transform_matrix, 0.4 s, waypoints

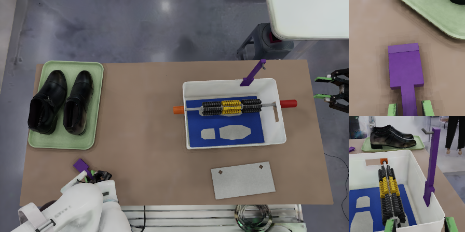R 538 -458 224, 18 97 -19, 98 -17 8, 50. L 271 314 19, 46 52 -72, 74 -67 0, 23. Camera 305 3 847, 23 -1 -97, -2 -100 0
right matrix: -0.048 0.983 0.180 0.538 0.199 -0.167 0.966 -0.458 0.979 0.082 -0.187 0.224; gripper: 0.050
left matrix: 0.482 0.744 0.462 0.271 0.537 -0.668 0.516 0.314 0.693 -0.001 -0.721 0.019; gripper: 0.023

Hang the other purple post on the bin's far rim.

right matrix: -0.045 0.983 0.179 0.538 0.189 -0.167 0.968 -0.458 0.981 0.077 -0.178 0.224
left matrix: 0.486 0.741 0.464 0.271 0.533 -0.672 0.514 0.314 0.693 -0.002 -0.721 0.032; gripper: 0.000
